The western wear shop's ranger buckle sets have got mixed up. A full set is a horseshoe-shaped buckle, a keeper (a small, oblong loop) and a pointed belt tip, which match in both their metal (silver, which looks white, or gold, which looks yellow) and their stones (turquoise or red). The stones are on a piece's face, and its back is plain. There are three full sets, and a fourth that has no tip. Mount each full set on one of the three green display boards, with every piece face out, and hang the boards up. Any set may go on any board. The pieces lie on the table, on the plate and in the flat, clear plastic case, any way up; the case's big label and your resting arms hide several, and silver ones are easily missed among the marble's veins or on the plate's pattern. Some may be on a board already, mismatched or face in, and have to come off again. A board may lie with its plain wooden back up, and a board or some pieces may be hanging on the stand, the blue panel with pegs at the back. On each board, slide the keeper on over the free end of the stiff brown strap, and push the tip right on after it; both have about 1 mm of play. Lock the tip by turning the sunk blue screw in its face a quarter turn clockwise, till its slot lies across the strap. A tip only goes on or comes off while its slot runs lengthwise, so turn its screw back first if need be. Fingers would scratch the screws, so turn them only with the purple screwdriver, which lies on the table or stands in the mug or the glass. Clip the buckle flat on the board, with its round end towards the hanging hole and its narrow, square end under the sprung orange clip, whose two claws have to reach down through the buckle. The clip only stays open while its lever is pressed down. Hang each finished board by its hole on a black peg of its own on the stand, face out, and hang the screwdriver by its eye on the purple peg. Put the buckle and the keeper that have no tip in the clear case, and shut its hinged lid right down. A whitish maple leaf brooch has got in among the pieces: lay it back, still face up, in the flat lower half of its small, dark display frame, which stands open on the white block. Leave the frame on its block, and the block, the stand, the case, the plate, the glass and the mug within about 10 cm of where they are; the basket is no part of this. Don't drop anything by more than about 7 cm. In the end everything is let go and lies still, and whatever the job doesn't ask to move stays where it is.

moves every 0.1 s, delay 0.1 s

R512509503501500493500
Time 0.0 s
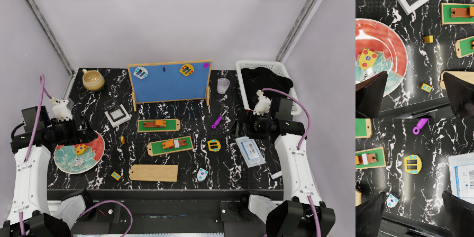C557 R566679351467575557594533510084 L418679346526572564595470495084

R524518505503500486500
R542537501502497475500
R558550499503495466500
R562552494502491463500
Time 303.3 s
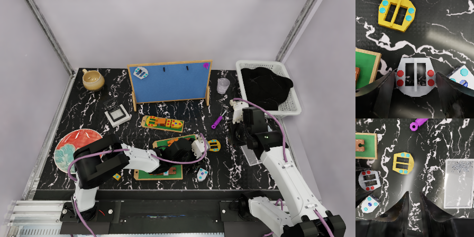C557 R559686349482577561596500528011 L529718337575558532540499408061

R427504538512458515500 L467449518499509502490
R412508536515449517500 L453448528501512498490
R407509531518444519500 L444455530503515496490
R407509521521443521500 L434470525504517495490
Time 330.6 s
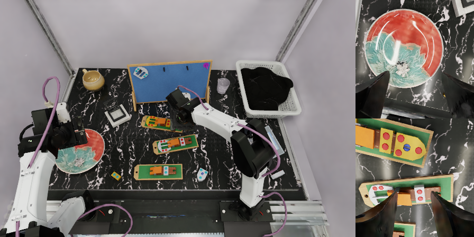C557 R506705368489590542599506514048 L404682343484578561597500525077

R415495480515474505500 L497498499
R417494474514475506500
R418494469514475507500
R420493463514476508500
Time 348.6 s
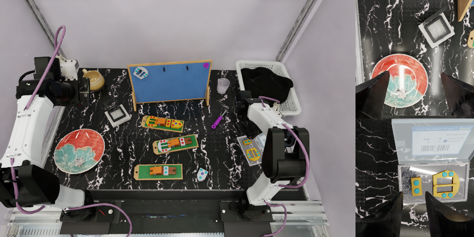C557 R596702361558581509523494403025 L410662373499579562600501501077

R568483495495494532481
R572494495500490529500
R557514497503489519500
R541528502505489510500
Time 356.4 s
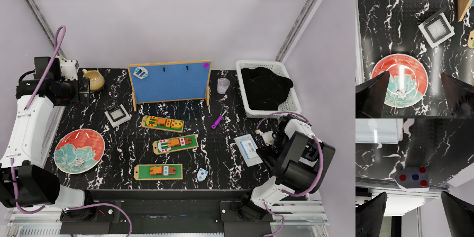C557 R613713320511597478593498537081 L410662373499579562600501501077

R500523496
R499519495498499501500
R499514495
R499511495
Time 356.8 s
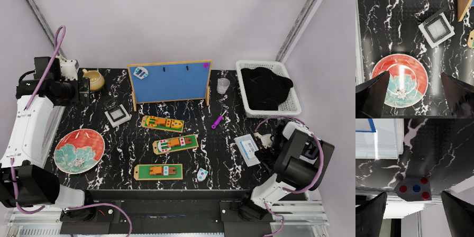C557 R613717320510597478593499537081 L410662373499579562600501501077

R498510496
R498510495
R497510495
R497510495
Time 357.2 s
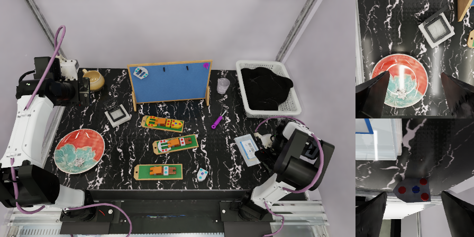C557 R614718320511597478593498537081 L410662373499579562600501501077

R498508496
R500504499
hold
hold
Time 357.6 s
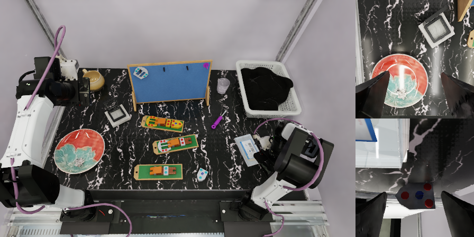C557 R613720318510597476593500538081 L410662373499579562600501501077

hold
hold
hold
R500500499499500500462
R499500499499500500462
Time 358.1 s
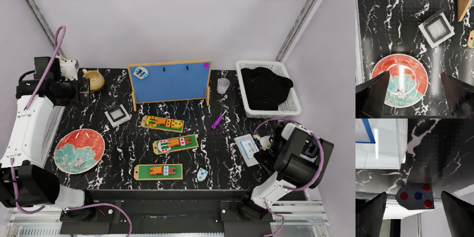C557 R613720319510597477593500538075 L410662373499579562600501501077

R499500499499500500473
R499500499500500500490
R499500499500500500490
R499500499500500500490
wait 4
R496492496498500502490
R493484493497500503490
R486472498501500507490
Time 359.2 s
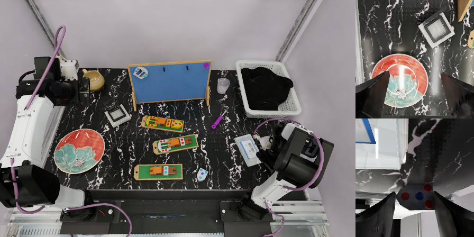C557 R613720318509597476593501538053 L410662373499579562600501501077

R481461507506501510490
R467454531522499517490
R454452550534497523490
R437461560544491530490
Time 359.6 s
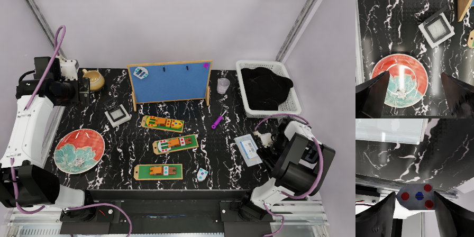C557 R607712320500599483593506537053 L410662373499579562600501501077

R426470565549486534490
R420476562551482536490
R417480559551478537490
R420477554552475536490
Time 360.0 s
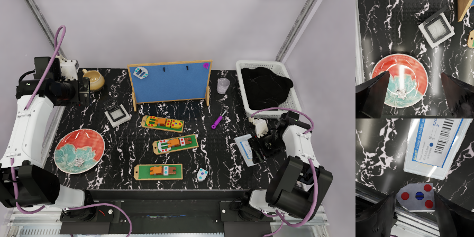C557 R587705334472594521585514551053 L410662373499579562600501501077

R423472551554473534490
R431476542553473531490
R437479534552473528490
R449491523545476523490
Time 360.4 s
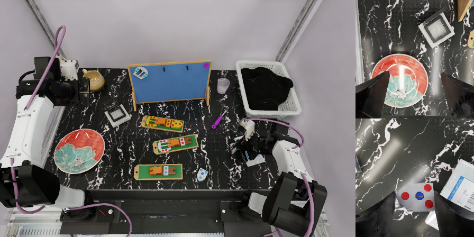C557 R566705341439566544567514573053 L410662373499579562600501501077

R458499515539479518490
R470503510531484513490
R478506508524488509490
R487505510519492506490
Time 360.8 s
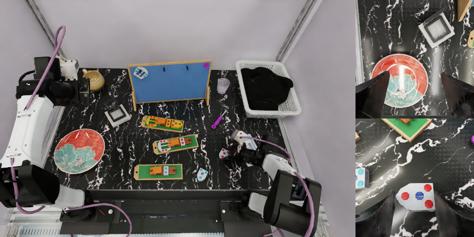C557 R553712340423544546554506584053 L410662373499579562600501501077

R493505512515494504490
R496503513512495503490
R496502512510496503490
R496499509509496503490
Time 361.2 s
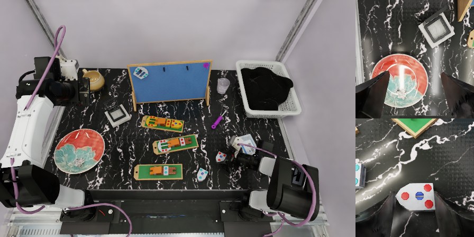C557 R551717340420540546551503586053 L410662373499579562600501501077

R496500505505497503490
R497500503503498502490
R498500502
R498499502
